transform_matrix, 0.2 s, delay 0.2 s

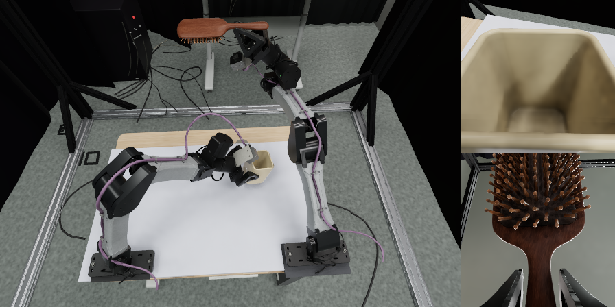R 504 -86 487, 3 75 66, -100 3 1, 26. L 292 -126 88, 15 -82 -56, -98 -21 3, 80. Camera -141 -41 887, 53 -1 -85, -5 -100 -1
right matrix: 0.010 -0.999 0.030 0.504 0.659 0.029 0.752 -0.086 -0.752 0.013 0.659 0.487; gripper: 0.026
left matrix: 0.144 -0.977 0.155 0.292 -0.540 -0.208 -0.815 -0.126 0.829 0.034 -0.558 0.088; gripper: 0.080

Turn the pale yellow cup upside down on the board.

right matrix: 0.008 -0.999 0.032 0.504 0.659 0.029 0.752 -0.086 -0.752 0.015 0.658 0.487; gripper: 0.000
left matrix: 0.354 -0.922 0.158 0.258 -0.836 -0.388 -0.389 -0.051 0.420 0.005 -0.908 0.113; gripper: 0.066
